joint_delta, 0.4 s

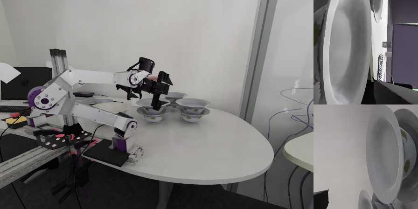R joints -25 31 25 -13 1 90, 242 -405 231, 85 -40 -35, -32 14 -94, 89. L joints -28 149 135 -44 68 -33, 428 -115 170, -24 -92 -32, -9 -31 95, 39. Camera -372 -583 348, 90 36 -27, 37 -93 0

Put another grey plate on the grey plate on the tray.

L469524477606484433501
